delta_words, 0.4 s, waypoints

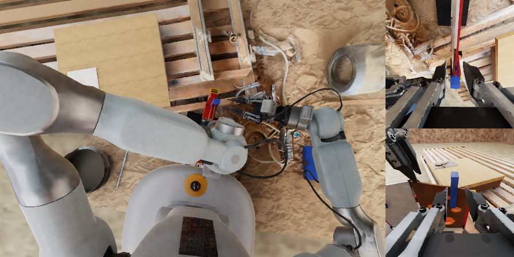R 125 763 145, -95 22 24, 25 1 97, 27. L 70 751 83, 3 95 31, -97 -5 24, 26. Camera 1233, 0 100 8, 100 0 0

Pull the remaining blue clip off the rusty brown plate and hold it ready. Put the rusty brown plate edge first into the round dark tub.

R left 39 down 5 away 8 tipaway 0 open 1 L left 2 down 39 away 11 tipleft 1 open 1
